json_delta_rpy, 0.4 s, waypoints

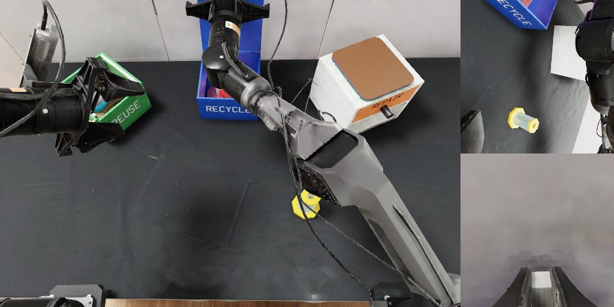R 623 10 241, 100 -7 -5, -7 -100 -1, 12. L 288 171 292, 44 -62 -65, 35 -55 76, 78. Camera -1 -5 718, 44 3 -90, 0 -100 -3

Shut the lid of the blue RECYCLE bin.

{"right": {"position": {"x": -41.9, "y": 2.8, "z": 0.6}, "rotation": {"roll": 0.1, "pitch": 3.0, "yaw": 0.3}, "grip": 0.08}, "left": {"position": {"x": 0.1, "y": 0.0, "z": 0.2}, "grip": 0.79}}
